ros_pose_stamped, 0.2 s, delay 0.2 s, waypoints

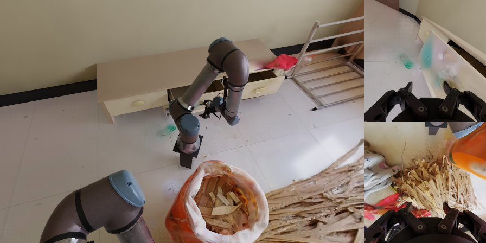R 381 -444 731, 49 1 -87, -3 100 -1, 88. L -13 771 207, -77 13 -62, -17 90 40, 87. Camera 139 -183 1349, -18 56 -81, 95 30 0
right_pose: {position: {x: 0.3809, y: -0.4441, z: 0.7314}, orientation: {x: -0.017, y: 0.967, z: -0.002, w: 0.256}}
right_gripper: {position: 0.0875}
left_pose: {position: {x: -0.0129, y: 0.7714, z: 0.2072}, orientation: {x: 0.162, y: -0.886, z: -0.149, w: 0.408}}
left_gripper: {position: 0.0874}

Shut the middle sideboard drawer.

right_gripper: {position: 0.0876}
left_pose: {position: {x: -0.0324, y: 0.8008, z: 0.2074}, orientation: {x: 0.162, y: -0.889, z: -0.146, w: 0.403}}
left_gripper: {position: 0.0873}
